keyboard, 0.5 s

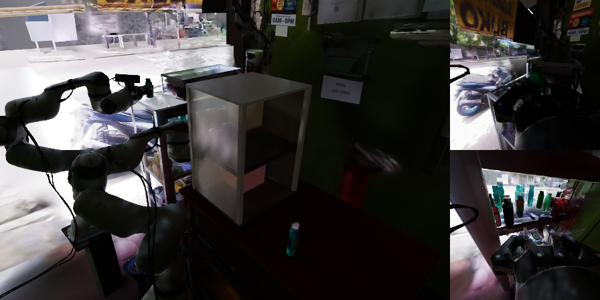R -193 629 1338, -26 26 93, 96 -5 29, 47. L -410 371 1438, 27 0 96, 96 0 -27, 37. Camera 677, 0 46 89, 100 0 0

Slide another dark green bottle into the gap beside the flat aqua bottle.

R> a8 r16 w73 i10 q26 j9 L> x37
